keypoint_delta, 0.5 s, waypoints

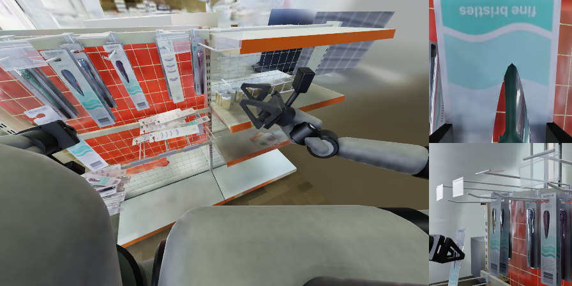R 78 149 316, -90 -41 16, 17 0 99, 89. L -442 248 278, -44 41 80, -85 10 -52, 46. Base. Camera 1222, 0 72 69, 100 0 0

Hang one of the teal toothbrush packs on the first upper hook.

R499500498499500500500500500 L439495463501451522498461511 B500500500
